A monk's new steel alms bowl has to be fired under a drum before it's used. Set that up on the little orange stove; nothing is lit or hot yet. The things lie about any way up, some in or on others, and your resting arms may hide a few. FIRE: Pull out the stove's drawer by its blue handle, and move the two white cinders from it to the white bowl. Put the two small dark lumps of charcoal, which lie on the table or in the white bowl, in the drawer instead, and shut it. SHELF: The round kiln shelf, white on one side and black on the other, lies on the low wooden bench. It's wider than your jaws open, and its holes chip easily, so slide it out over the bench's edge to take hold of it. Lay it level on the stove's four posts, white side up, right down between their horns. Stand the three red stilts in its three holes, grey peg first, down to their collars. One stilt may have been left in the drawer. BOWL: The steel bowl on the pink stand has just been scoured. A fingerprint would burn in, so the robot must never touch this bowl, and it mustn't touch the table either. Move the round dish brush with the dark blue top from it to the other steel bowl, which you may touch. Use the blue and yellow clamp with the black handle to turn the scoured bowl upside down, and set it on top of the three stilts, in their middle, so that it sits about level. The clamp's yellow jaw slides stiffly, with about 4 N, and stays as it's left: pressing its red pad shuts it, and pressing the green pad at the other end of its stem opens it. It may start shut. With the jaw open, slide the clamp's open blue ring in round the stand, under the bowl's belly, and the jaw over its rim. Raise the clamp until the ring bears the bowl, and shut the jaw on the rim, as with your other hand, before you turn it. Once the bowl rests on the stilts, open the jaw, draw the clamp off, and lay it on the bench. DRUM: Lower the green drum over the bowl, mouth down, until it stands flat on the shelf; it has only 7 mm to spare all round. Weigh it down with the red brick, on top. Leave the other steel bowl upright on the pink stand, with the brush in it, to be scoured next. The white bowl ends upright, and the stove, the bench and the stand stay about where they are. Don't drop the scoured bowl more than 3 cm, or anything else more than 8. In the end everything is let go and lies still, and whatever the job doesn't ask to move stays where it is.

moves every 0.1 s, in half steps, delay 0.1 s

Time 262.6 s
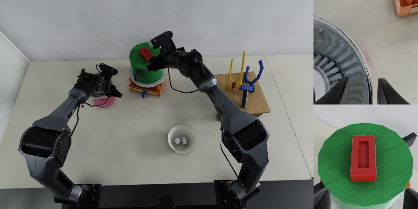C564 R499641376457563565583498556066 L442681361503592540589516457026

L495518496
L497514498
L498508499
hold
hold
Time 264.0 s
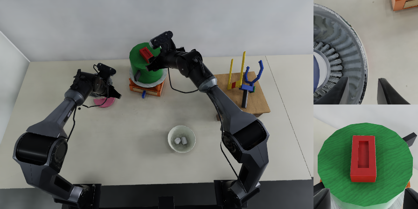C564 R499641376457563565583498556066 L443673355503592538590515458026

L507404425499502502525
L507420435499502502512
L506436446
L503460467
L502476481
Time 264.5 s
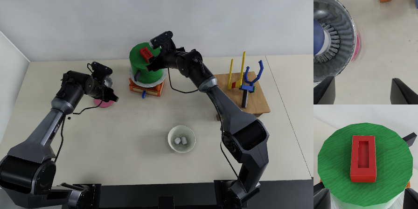C564 R499641376457563565583498556066 L444659344504593538589514457050

L500484490
L499488494
L499486494
L499486494
L501488496
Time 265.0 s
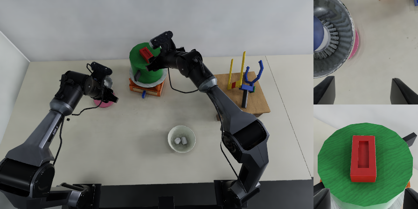C564 R499641376457563565583498556066 L444658343503593537589514457050

L500494497
hold
hold
hold
hold
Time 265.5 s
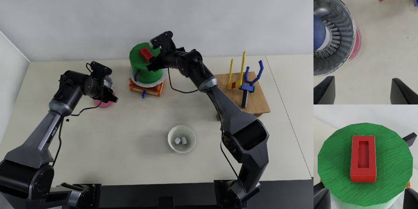C564 R499641376457563565583498556066 L444657343503593538589515457050

hold
hold
hold
hold
hold
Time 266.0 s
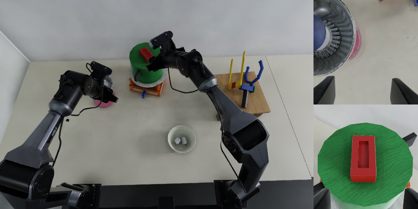C564 R499641376457563565583498556066 L444657343503593538589515457050

hold
hold
hold
hold
hold
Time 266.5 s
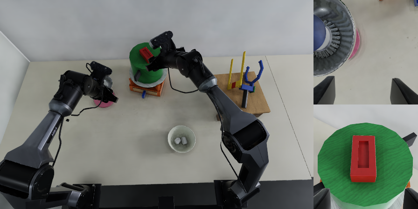C564 R499641376457563565583498556066 L444657343503593538589515457050

done
